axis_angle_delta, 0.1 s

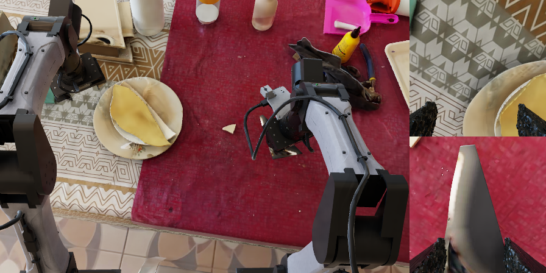R 318 -227 70, 10 9 -99, 42 -91 -4, 47. L 428 224 88, 9 0 -100, 44 -90 4, 66. Camera -10 -9 903, 37 -5 -93, -1 -100 5

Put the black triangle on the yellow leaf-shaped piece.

right position: 0.9 2.8 2.3; rotation: -0.30 -0.94 -0.14 3.6; gripper: 4.2
left position: 0.7 2.8 0.7; rotation: 0.08 0.20 -0.98 5.0; gripper: 5.8
